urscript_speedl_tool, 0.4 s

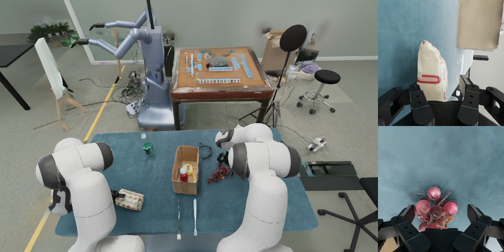R 196 1062 622, -27 91 -31, 71 -3 -70, 85. L -403 1025 438, 91 41 5, 41 -91 1, 52. Camera 1086, -2 72 69, 100 3 0

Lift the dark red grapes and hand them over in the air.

speedl(in_tool([0.000, -0.001, 0.000, 0.00, 0.00, 0.01]), a=5) # right
rq_move(0) # right
speedl(in_tool([-0.003, 0.054, -0.101, 0.35, 0.00, 0.00]), a=5) # left
rq_move(99) # left
